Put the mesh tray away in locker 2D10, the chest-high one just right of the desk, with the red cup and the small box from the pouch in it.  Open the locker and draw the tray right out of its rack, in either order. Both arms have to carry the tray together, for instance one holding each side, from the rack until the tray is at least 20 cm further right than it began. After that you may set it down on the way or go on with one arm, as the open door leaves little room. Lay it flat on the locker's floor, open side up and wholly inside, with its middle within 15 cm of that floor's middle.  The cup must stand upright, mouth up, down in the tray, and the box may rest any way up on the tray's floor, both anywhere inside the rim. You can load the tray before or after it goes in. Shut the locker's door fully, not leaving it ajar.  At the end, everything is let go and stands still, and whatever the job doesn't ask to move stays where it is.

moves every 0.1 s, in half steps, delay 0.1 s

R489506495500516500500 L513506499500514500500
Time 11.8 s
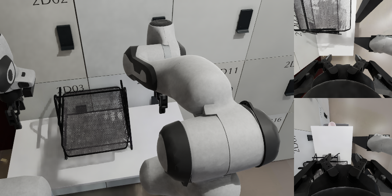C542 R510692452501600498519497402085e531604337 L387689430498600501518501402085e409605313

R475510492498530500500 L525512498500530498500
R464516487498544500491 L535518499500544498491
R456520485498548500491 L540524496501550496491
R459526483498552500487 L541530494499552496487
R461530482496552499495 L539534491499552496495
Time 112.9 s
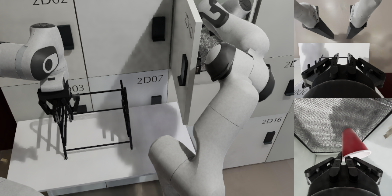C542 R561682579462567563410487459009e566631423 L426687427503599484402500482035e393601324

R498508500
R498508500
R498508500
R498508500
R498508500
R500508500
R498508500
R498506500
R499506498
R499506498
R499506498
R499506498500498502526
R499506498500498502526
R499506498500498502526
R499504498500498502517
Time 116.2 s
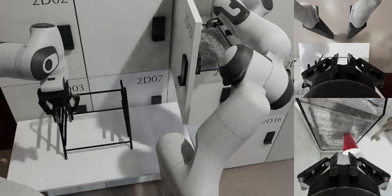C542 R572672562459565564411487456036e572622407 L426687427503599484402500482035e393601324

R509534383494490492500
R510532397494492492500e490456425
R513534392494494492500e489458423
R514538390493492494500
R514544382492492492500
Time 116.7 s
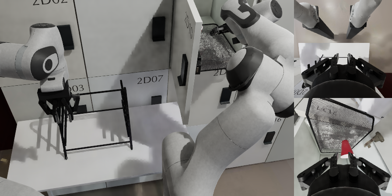C542 R576673549456565562413488452036e574618396 L426687427503599484402500482035e393601324

R509542399491494494500
R510544397491494494500
R508546395491492494500
R511548385491492494500
R509546401491494494500
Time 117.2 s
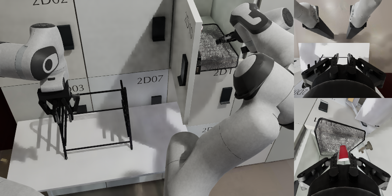C542 R580675534454566560416490447036e576616385 L426687427503599484402500482035e393601324

R509558401491492494500
R505568400492488492500
R504578396492484492500
R499570413491488494500
R495582420491484494500
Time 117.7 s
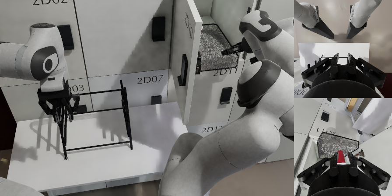C542 R585680520452568556420493441036e576614375 L426687427503599484402500482035e393601324

R487594429492478492500
R483610430492472490500
R486596441492478492500
R484602450494476492500
R481606460496472493500
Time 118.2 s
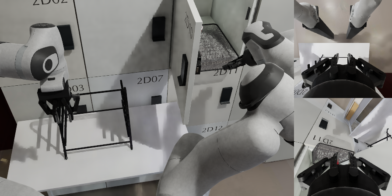C542 R585691511450572549427496432036e576615373 L426687427503599484402500482035e393601324

R476618465496468493500
R473598475497474497500
R471600476498474500500e542538515
R471602474498472500500e543542517
R474612471499468498500
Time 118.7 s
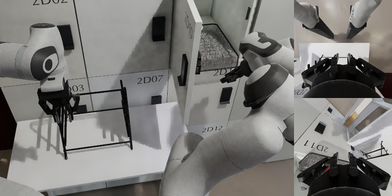C542 R584706507448576539439499421036e580618376 L426687427503599484402500482035e393601324

R477592476498474500500
R477594476498474500495
R479594476499472498495
R480604474497468495495
R485582480499474498500
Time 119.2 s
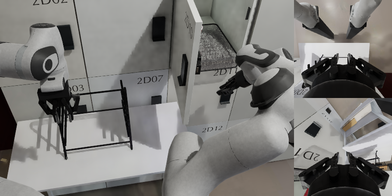C542 R581722504446578530453501412031e586625379 L426687427503599484402500482035e393601324

R484586482498474500500
R485590480499472498500
R486600476497468495500
R486582480499474498500
R486584480498474500500e526546529
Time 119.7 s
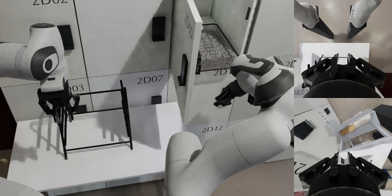C542 R579735502446581521467502406031e589630384 L426687427503599484402500482035e393601324

R489588479497472497500
R487598476497468495500
R489580479499474498500
R486582480499474498500
R489586479497472497500
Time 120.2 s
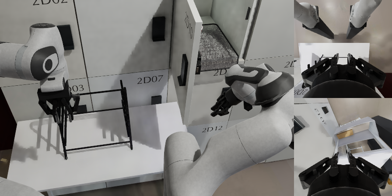C542 R576750499447584512483503401031e593637390 L426687427503599484402500482035e393601324

R492598475497468495500
R493578480497476497500
R488582481497476497495
R488586481497474497495
R487596478497470495500e510556535
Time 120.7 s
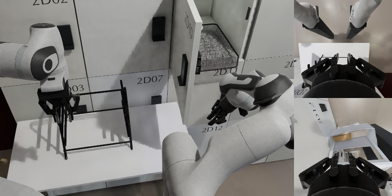C542 R574765497449586502500502400028e595645397 L426687427503599484402500482035e393601324

R490578481499478498500e510546527
R483580487498482500500
R480582491498482500500
R477592492499482498500
R467596500500486498500
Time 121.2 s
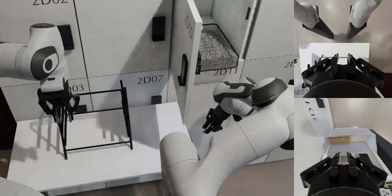C542 R570779496452588494514501401026e596653403 L426687427503599484402500482035e393601324

R457598506500490498500
R457592508500492500500
R456590510
R458586510
R464580511e492562531
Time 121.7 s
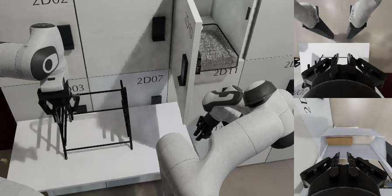C542 R561795497453588491520501402026e594663412 L426687427503599484402500482035e393601324

R478560507e495548519
R482552506
R489546503
R491542502
R491538502
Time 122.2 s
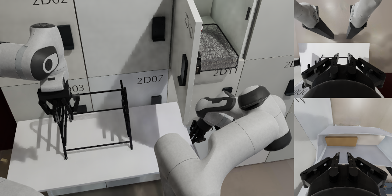C542 R554805500453588491522501402026e593672417 L426687427503599484402500482035e393601324

R492534500
R494530500
R498526500
R500526498
R500526498
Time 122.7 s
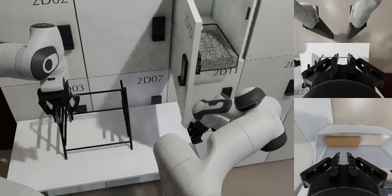C542 R551809501452588491521501402026e591676419 L426687427503599484402500482035e393601324

R500524498
R503520497
R505514495
R508512494
R510510494
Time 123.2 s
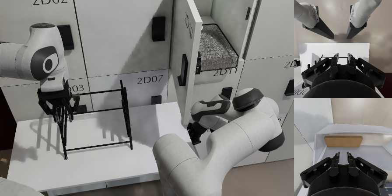C542 R549811501452587491521501402026e590677420 L426687427503599484402500482035e393601324

R510508492
R510508492
R510508492
R510508492
R510508492
R508508494
R505504495
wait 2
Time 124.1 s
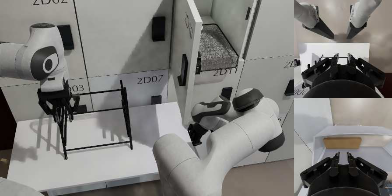C542 R551812501453588491520501402026e590678420 L426687427503599484402500482035e393601324

hold
R497522505
R496548509
R495566513
R491576518
R492570516
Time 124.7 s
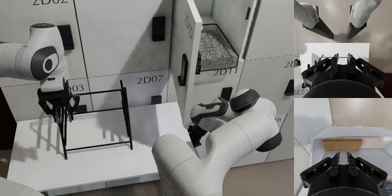C542 R551816501454588490520500402026e589680422 L426687427503599484402500482035e393601324

R495558513
R499546510
R504538507
R506526508506498501500e489516510
R506516508506496501500e492508508
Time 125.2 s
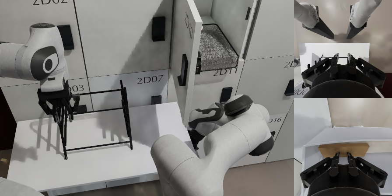C542 R549826502454588490518498402026e586689424 L426687427503599484402500482035e393601324

R507512506
R507512506
R508512494
R510512484
R511512472
R512512462
R515512450
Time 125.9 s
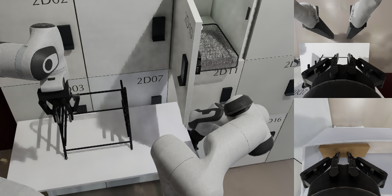C542 R549827502454588491519499402026e586689424 L426687427503599484402500482035e393601324

R515512440
R516512430501496504500
R518512420499496504500
R518512412497494505500
R517510407495494505500
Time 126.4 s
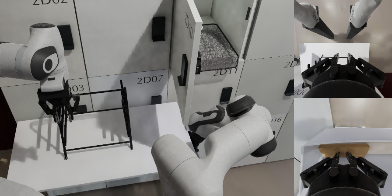C542 R549827500453588495517503402026e588688422 L426687427503599484402500482035e393601324

R513510406495494503500
R509510407493494502500
R500510409493492502500
R494510412493492502500
R488510417495492505500
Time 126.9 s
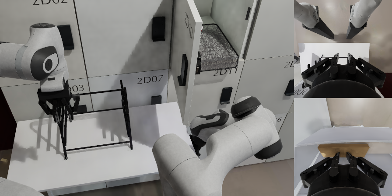C542 R550827494452588495516503401026e591686419 L426687427503599484402500482035e393601324

R481510419495492505500
R484510426495492505500
R488510433495492503500
R491510440495492503500
R492510442495492503500
